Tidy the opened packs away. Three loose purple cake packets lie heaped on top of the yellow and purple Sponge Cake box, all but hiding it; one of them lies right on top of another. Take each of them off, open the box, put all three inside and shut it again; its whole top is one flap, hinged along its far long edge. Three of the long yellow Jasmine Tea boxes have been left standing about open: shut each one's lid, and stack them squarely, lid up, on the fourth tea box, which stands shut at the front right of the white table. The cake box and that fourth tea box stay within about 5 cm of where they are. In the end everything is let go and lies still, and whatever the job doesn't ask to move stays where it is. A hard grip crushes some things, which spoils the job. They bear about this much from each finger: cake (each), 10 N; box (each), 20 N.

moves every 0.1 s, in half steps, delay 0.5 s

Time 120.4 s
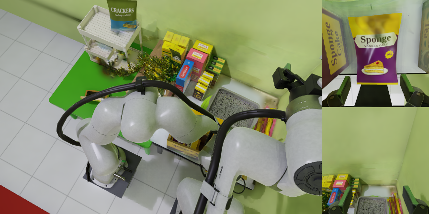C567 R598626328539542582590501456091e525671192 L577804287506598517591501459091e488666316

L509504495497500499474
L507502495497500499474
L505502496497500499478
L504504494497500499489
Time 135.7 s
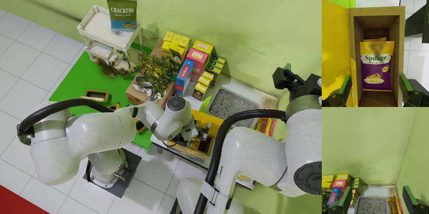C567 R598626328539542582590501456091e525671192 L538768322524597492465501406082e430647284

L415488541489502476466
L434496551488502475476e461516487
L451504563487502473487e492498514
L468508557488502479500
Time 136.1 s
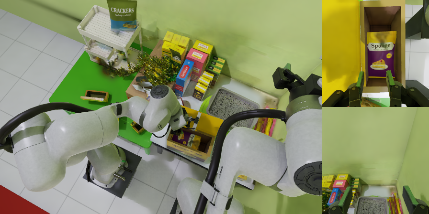C567 R598626328539542582590501456091e525671192 L527762331535593488465501406035e416650280

L486518565489502483500
L504526571489502483500
L510524567491502488500
L519526572492502490500
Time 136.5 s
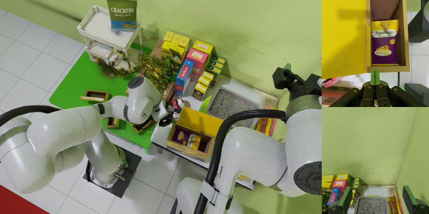C567 R598626328539542582590501456091e525671192 L518761338546587484465502406002e408653279

L523526572493502492500
L525524570493502492500
L522524562493502494500
L519520550494502496500
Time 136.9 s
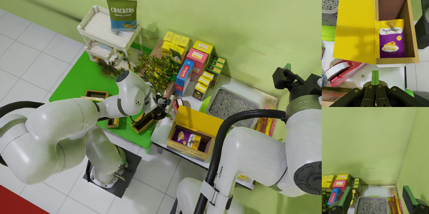C567 R598626328539542582590501456091e525671192 L514763346557580480465502406000e409651284

L518514540495502498500
L517510534495502498500
L517506532494502496500
L516506530494502496500
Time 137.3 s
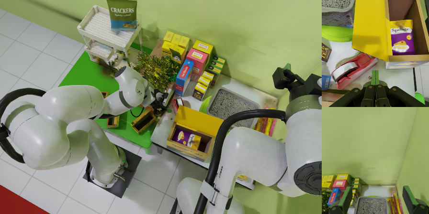C567 R598626328539542582590501456091e525671192 L516766355563575478465502406000e416648294

L514506531494504496500
L514508531494504496500
L514506525495502498500
L512504521
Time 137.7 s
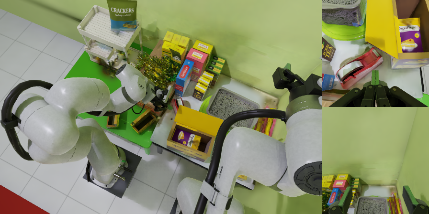C567 R598626328539542582590501456091e525671192 L517768359564574478466502406000e421646299

L512502515
L511500513
L509498512
L509498512
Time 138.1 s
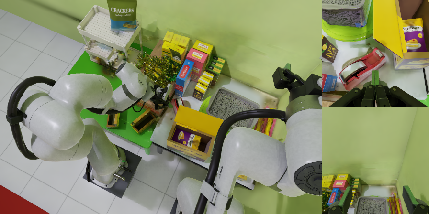C567 R598626328539542582590501456091e525671192 L517769361566572477465502406000e424646302

L506500510
L505502507
L501502504
hold
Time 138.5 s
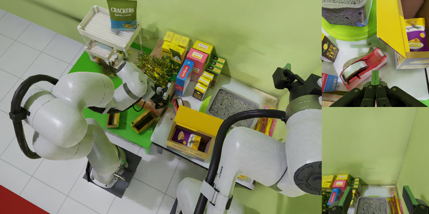C567 R598626328539542582590501456091e525671192 L518769362566571477465502406000e426646304

hold
hold
L497498497
L497498497
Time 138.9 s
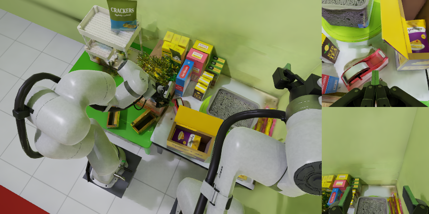C567 R598626328539542582590501456091e525671192 L519769363566571476465500406000e428645305

L497498497
L497498497
L497498497
L497498497
L515496490
L533494481
L553492471
L570492465
L559482458
L545472455
L518460446
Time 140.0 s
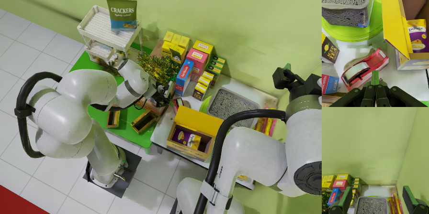C567 R598626328539542582590501456091e525671192 L520769363566571475464500407000e429645305

L494450434501494502500
L476440426503494501500
L464434422503496503500
L460440423508494510500
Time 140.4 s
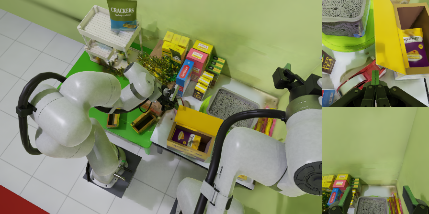C567 R598626328539542582590501456091e525671192 L527768357566570473462500408000e429645304

L459450426511494517500
L461476427516494530500
L464498433520494542500
L468522437520494548500
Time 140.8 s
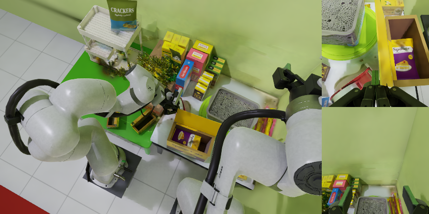C567 R598626328539542582590501456091e525671192 L529761349566570472462498408000e421647297

L472536442522494552500
L475552445521494550500
L478560453519496544500
L483552466514496535500
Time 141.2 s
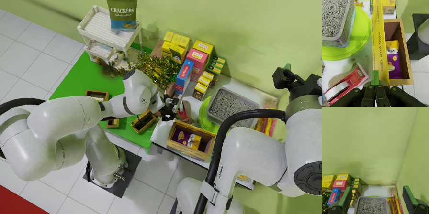C567 R598626328539542582590501456091e525671192 L525754336557579476462499408000e408652283

L484550476510496526500e535494485
L488548485507496519500e535492491
L490540491505496513500
L493534492504496509500
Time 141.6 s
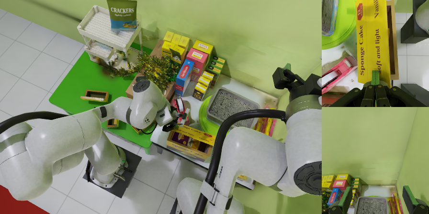C567 R598626328539542582590501456091e525671192 L522758328539591484462500407000e407654274

L497528493505496507500
L500522496504496505500
L501520497505496502500
L503520497505496502500
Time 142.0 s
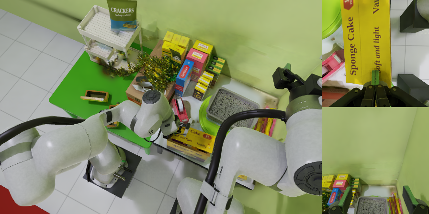C567 R598626328539542582590501456091e525671192 L520765323528595489463500407000e411654272

L503520497
L504522494
L503522492
L505522490503496501500e515498494
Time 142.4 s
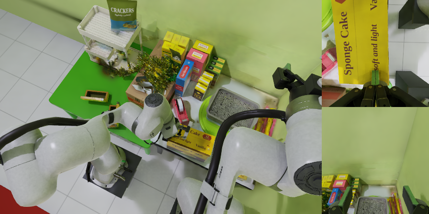C567 R598626328539542582590501456091e525671192 L518768322524596489463498407000e412654271

L505518492e513498495
L507512495
L507508502
L507508502
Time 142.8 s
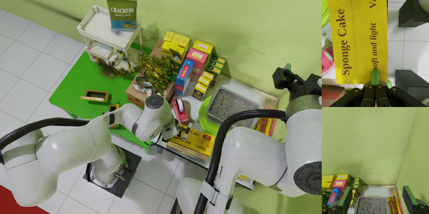C567 R598626328539542582590501456091e525671192 L517770321522597490463499407000e413654271

L507508502
L507508502
L507506502
L505504502
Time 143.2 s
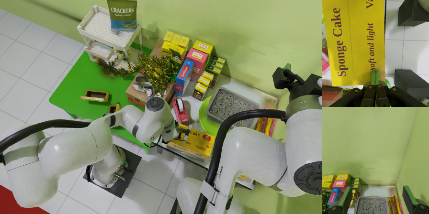C567 R598626328539542582590501456091e525671192 L517771320521597490463498407000e414653271

hold
hold
hold
hold
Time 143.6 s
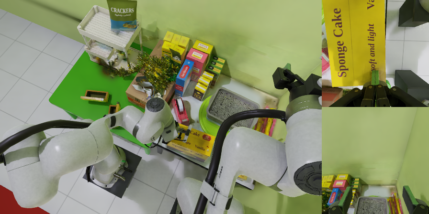C567 R598626328539542582590501456091e525671192 L517772320522597491464499407000e414653271

L498482501
L499462503
L489442528503498507500
L477426552506496515500
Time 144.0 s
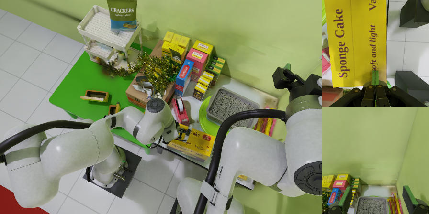C567 R598626328539542582590501456091e525671192 L518772320522597491464500407000e415653270

L463424572508496521500
L456430581507494523500
L450438581507494523500
L459452561503496520500
L451460557502496516500
L440468557501496515500
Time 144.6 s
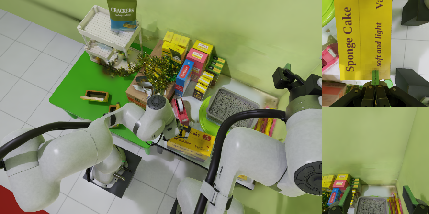C567 R598626328539542582590501456091e525671192 L517767324519598493466500406000e415655268

L431470565501496515500
L438474551501498513500
L434476551499500509500
L428480551499502509500
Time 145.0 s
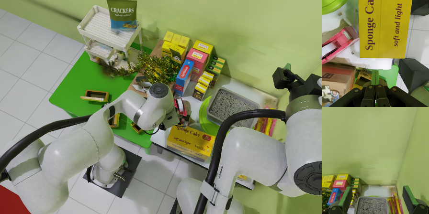C567 R598626328539542582590501456091e525671192 L512761336511599498469502405000e419655264

L417482557498502507500
L427484545498504507500
L423486544498504507500
L418490544498504507500
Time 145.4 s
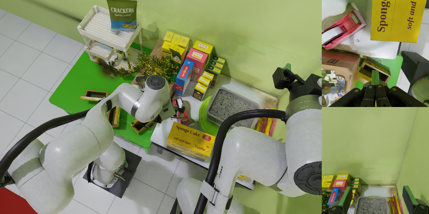C567 R598626328539542582590501456091e525671192 L503760346506600500474501403000e421655264

L410492549498504507500
L423494538498504505500
L420496537498504505500
L416498538498504507500
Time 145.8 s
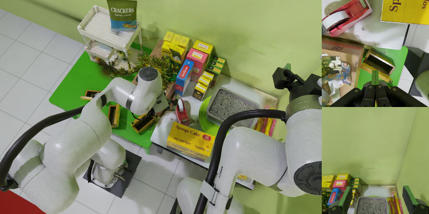C567 R598626328539542582590501456091e525671192 L496759353505600500476501403000e423655264

L406500545498502507500e495496510
L422498536498502505500e494496511
L420502533
L416504532500504504500
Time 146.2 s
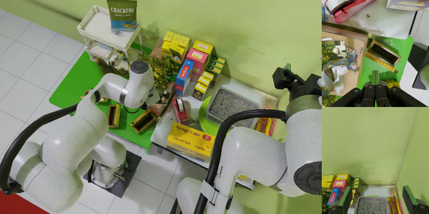C567 R598626328539542582590501456091e525671192 L485759361504600501478501403000e425654264

L405508538500504504500
L420506531
L416510526500502504500
L410512523
